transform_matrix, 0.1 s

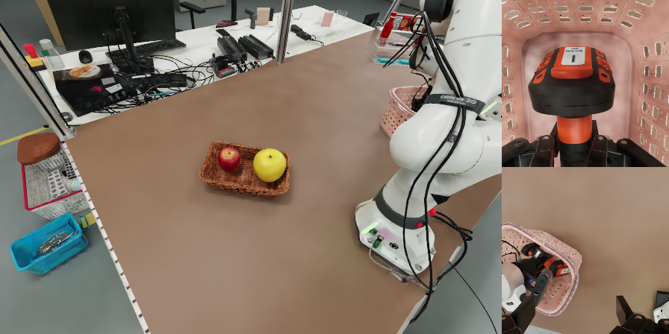R 231 -289 370, -12 31 -94, -3 -95 -31, 88. L 176 -44 53, -1 1 -100, -87 49 2, 34. Camera 2 1096 671, 48 -46 -75, -63 -77 8
right matrix: 0.993 -0.026 -0.115 0.231 0.011 -0.952 0.306 -0.289 -0.117 -0.305 -0.945 0.370; gripper: 0.088
left matrix: -0.494 -0.869 -0.012 0.176 -0.869 0.494 0.011 -0.044 -0.003 0.016 -1.000 0.053; gripper: 0.034

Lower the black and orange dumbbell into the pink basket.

right matrix: 0.993 -0.027 -0.115 0.231 0.009 -0.952 0.306 -0.289 -0.118 -0.305 -0.945 0.370
left matrix: -0.493 -0.870 0.000 0.177 -0.870 0.493 -0.004 -0.048 0.003 -0.002 -1.000 0.051; gripper: 0.000
